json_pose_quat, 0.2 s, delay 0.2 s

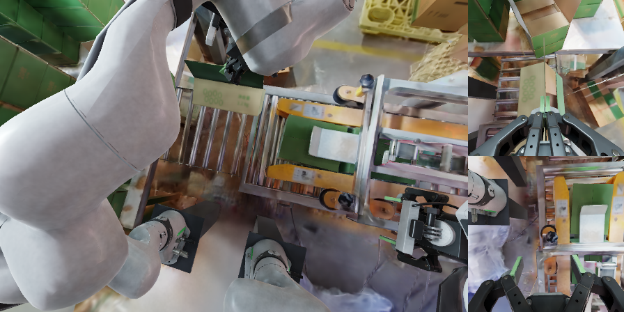R 285 -411 337, -1 26 -97, 100 5 1, 87. L 579 65 328, -1 63 -78, 100 3 1, 3. Camera 294 -95 833, 9 14 -99, 25 -96 -11
{"right": {"position": [0.285, -0.411, 0.337], "rotation": [0.093, -0.684, -0.718, -0.093], "gripper": 0.087}, "left": {"position": [0.579, 0.065, 0.328], "rotation": [0.236, -0.656, -0.677, -0.237], "gripper": 0.003}}

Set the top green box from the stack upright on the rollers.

{"right": {"rotation": [0.093, -0.683, -0.718, -0.093]}, "left": {"position": [0.569, 0.036, 0.274], "rotation": [0.244, -0.653, -0.676, -0.239], "gripper": 0.000}}
